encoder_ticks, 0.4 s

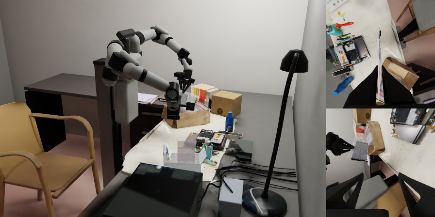R joints -77 56 -86 -91 111 60 -36, 329 -103 244, -21 81 -54, 12 -53 -84, 87. L joints -89 78 -90 -122 22 4 -64, 300 151 273, -13 -37 -92, -94 35 -1, 10. Camera 832 -1654 846, -32 88 -34, 94 34 0
1167,2689,1067,1014,3314,2736,1639,87,1038,2937,1027,657,2293,2091,1314,10

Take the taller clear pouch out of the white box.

1089,2703,1056,1041,3305,2745,1761,88,1042,3018,1034,694,2334,2010,1271,0
